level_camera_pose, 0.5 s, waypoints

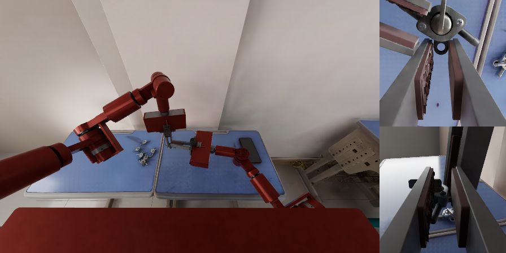R -72 499 341, -97 7 22, 22 1 98, 12. L -97 513 361, 2 99 -12, -99 0 -16, 11. Base. Head 0 48. Camera 637, 0 74 67, 100 0 0
R482625335403507522522501598012 L476628340502599488401500484011 B500500500 E500500

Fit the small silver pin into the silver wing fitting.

R484623335403507521522500598011 L476628340502599488401500484000
